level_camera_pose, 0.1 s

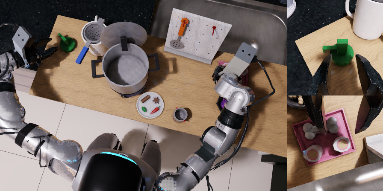R 277 779 282, 32 78 55, -87 1 49, 44. L -307 765 373, 69 38 61, 67 -1 -75, 36. Camera 848, 0 97 25, 100 0 0
R569695321532578555413501549044 L423691343569538561567499425036

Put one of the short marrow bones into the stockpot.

R569695321531577555413500549045 L424690344570535562567499425037
